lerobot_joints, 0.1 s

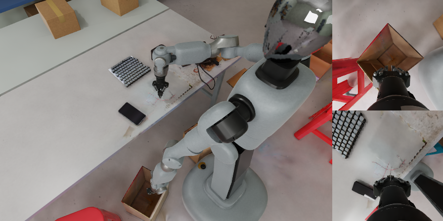R joints -2 85 -47 67 159 19 87, 489 81 49, -6 8 -99, -78 -62 -1, 3. L joints 46 -71 121 -17 -125 -3 0, 221 419 -463, 19 14 -97, -40 -90 -20, 16. Camera -152 625 1105, 42 -39 -82, -68 -74 0
{"right_j1.pos": -1.7, "right_j2.pos": 85.5, "right_j3.pos": -46.9, "right_j4.pos": 67.5, "right_j5.pos": 158.9, "right_j6.pos": 19.4, "right_j7.pos": 87.5, "right_grip.pos": 3, "left_j1.pos": 46.4, "left_j2.pos": -71.0, "left_j3.pos": 120.5, "left_j4.pos": -17.1, "left_j5.pos": -124.7, "left_j6.pos": -3.1, "left_j7.pos": 0.0, "left_grip.pos": 16}

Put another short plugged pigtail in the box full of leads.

{"right_j1.pos": -1.6, "right_j2.pos": 85.0, "right_j3.pos": -47.1, "right_j4.pos": 68.9, "right_j5.pos": 158.8, "right_j6.pos": 18.9, "right_j7.pos": 87.4, "right_grip.pos": 0, "left_j1.pos": 46.4, "left_j2.pos": -71.0, "left_j3.pos": 120.5, "left_j4.pos": -17.1, "left_j5.pos": -124.7, "left_j6.pos": -3.1, "left_j7.pos": 0.0, "left_grip.pos": 17}
